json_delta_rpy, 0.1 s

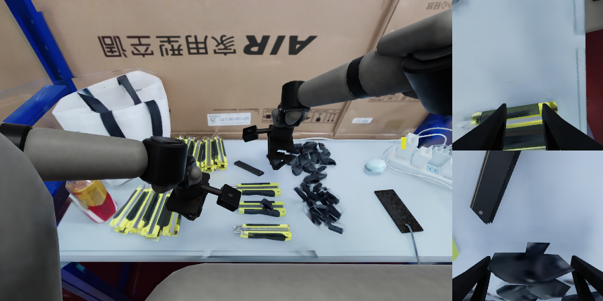R 539 -99 35, -1 1 -100, 99 -10 -1, 75. L 336 134 65, 0 0 -100, -97 23 0, 32. Base. Camera 66 60 550, 70 -1 -72, 0 -100 1

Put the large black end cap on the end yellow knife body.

{"right": {"position": {"x": -12.1, "y": 8.4, "z": 3.5}, "rotation": {"roll": -0.1, "pitch": -0.1, "yaw": -2.3}, "grip": 0.38}, "left": {"grip": 0.37}}
